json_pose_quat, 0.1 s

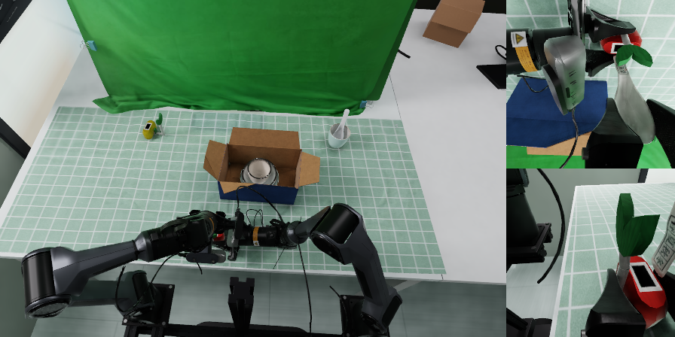R 189 141 28, 6 94 -33, 100 -6 0, 43. L 192 140 149, 50 -2 -86, 1 100 -2, 37. Camera -121 29 938, 52 1 -85, 6 -100 3
{"right": {"position": [0.189, 0.141, 0.028], "rotation": [0.395, -0.595, -0.559, -0.422], "gripper": 0.043}, "left": {"position": [0.192, 0.140, 0.149], "rotation": [0.260, 0.002, 0.966, -0.009], "gripper": 0.037}}

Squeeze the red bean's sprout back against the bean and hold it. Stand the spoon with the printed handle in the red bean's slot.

{"right": {"gripper": 0.036}, "left": {"position": [0.189, 0.143, 0.142], "rotation": [0.257, -0.031, 0.966, -0.001], "gripper": 0.030}}
